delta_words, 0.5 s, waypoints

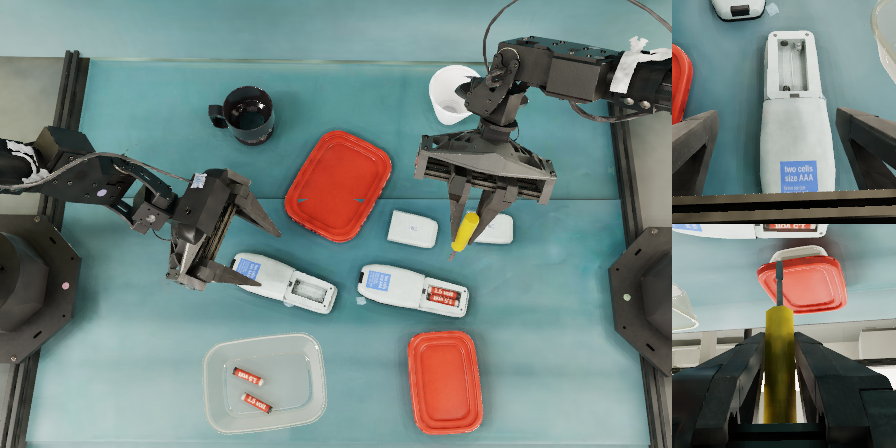R 153 691 198, -15 76 -63, 98 2 -21, 16. L -96 764 185, 74 61 -27, -34 -1 -94, 66. Camera 835, 0 96 29, 100 0 0

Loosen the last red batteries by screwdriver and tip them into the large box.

R right 14 down 8 near 12 tipnear 8 cw 1 close 16 L right 85 up 5 near 10 tipaway 1 ccw 3 open 1
